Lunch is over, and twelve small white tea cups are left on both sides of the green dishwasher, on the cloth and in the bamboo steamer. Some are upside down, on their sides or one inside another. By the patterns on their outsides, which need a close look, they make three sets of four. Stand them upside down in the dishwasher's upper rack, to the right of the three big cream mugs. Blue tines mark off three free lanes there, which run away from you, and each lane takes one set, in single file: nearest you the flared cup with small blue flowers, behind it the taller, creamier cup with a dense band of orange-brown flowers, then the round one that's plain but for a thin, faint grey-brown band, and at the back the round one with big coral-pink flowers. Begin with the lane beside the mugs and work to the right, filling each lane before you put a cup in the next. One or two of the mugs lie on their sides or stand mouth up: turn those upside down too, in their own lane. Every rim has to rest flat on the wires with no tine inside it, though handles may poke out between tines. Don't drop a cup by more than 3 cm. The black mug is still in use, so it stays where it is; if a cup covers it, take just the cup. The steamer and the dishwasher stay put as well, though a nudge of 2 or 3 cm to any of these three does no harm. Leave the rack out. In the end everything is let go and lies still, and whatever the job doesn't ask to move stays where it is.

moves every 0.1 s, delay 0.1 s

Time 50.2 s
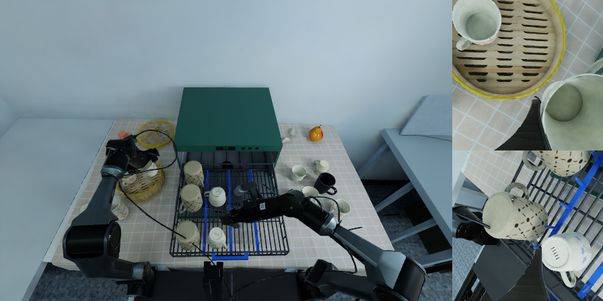C552 R507665314427568509565565539068 L430671363503592539578473556064

R511459526471532528500 L576464463506493466490
R515456529472531530500 L577464467505494463490
R517456531473530531500 L578463470504495462490
R520455531475527532500 L578461470501496460490
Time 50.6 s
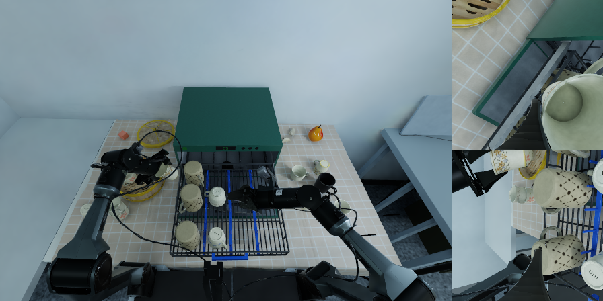C552 R512652325414546523546589494068 L453661352533583544558445560064

R522454529477525532500 L577459469499496458490
R520463521483518526500 L575457468495496456490
R516471513488513520500 L574456467491496455490
R509484504494506511500 L572459473484495454490
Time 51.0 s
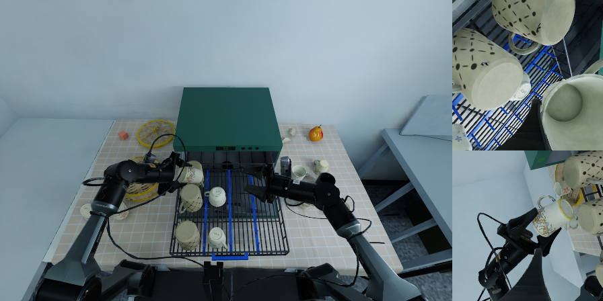C552 R519641334412527539516594470068 L474652343560568543531431566064

R504492500497502506500 L570463479478494454490
R501496498 L562470491474492457490
R500497497 L555476500472490461490
R500498497 L541485507476490471490
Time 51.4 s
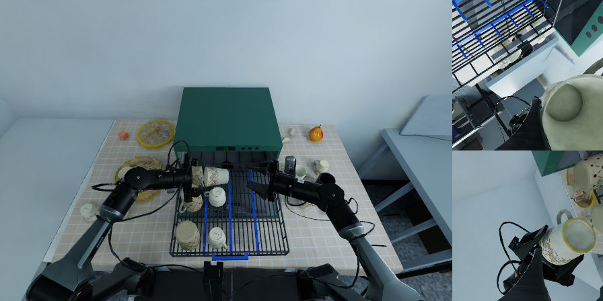C552 R520638336412523542509594466068 L497642337584542534491448585064

R500498497 L530492508481492479490
R500498497 L516493505490495488490
R499499497 L508493502496498493490
R499499498 L504492499499499496490
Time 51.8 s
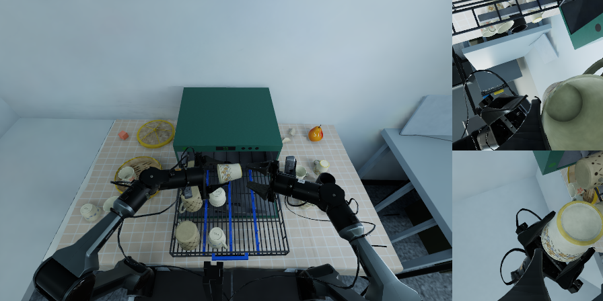C552 R520638335412522541508594466068 L504643339587535535478464591064

L504492498500500497490
L503493498500500497490
L503493498
L502493498
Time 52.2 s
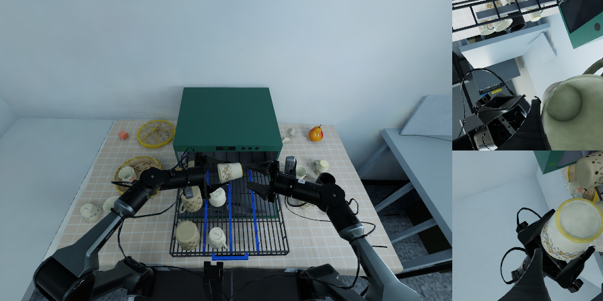C552 R520638335412522541507594466068 L504642339588533535477465591064

L502495498
L501496499
L500496499
L500497500
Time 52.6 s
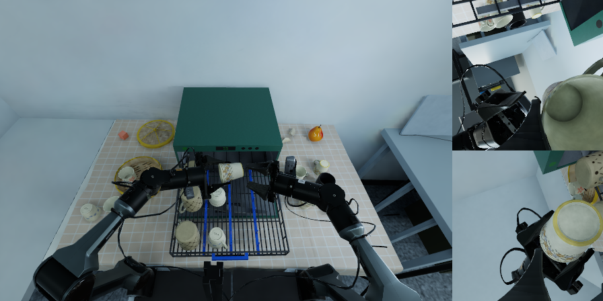C552 R520638335412522541507594466068 L505642339588533535477466591064

L500497500
L500497500
L500497500
L500498500
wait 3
R493502506500500500522
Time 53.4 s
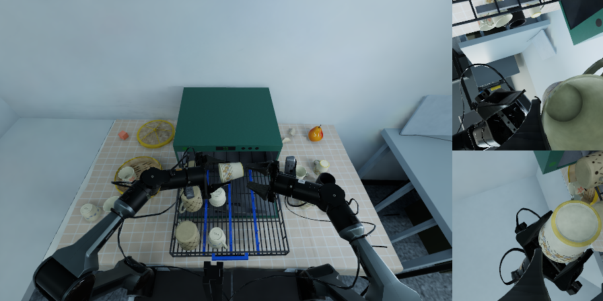C552 R520638335412522541507594466068 L505641339588532535477466591064

R486503511500500500522
R476507516500500500512
R470509520
R470508519
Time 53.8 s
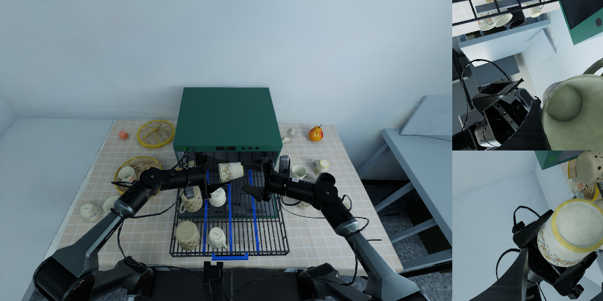C552 R513640337410522539508593465090 L505641339588532535477466591064

R472507517
R482504512
R491502507
R497500504
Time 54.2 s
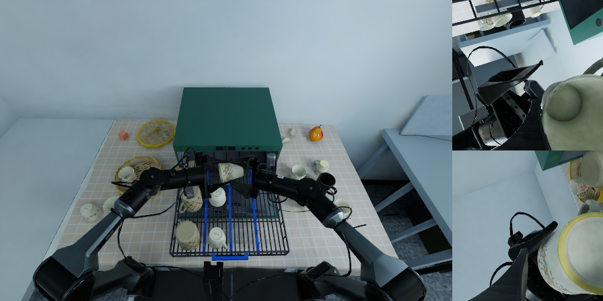C552 R507641340411522539508593465090 L505641339588532535477466591064

R498500504
R499500504
R499500504
R499500504
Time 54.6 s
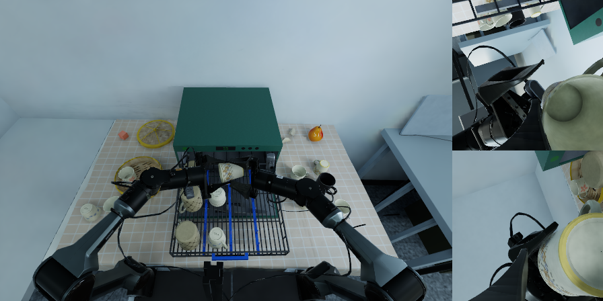C552 R507641340411522540508594465090 L505641339588532535477466591064

R499500504
R499500504
R499501503
hold
hold
